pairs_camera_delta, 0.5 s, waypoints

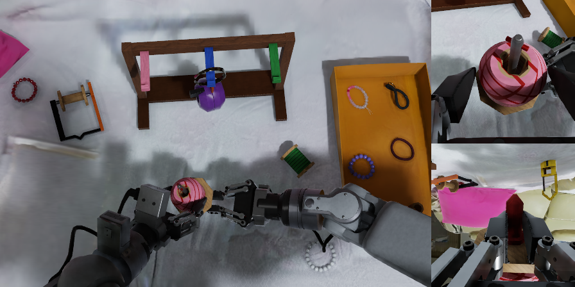R -34 113 1154, -93 -3 35, -15 94 -29, 16. L -54 96 1096, 46 -42 78, 89 26 -38, 74. Camera 1229, 0 -32 -95

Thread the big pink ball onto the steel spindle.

R: position x=+0 y=+0 z=+0 rotation rx=+0.0 ry=+0.0 rz=+0.1 grip=-16 | L: position x=-23 y=+21 z=-36 rotation rx=-0.2 ry=-0.5 rz=+1.2 grip=-23
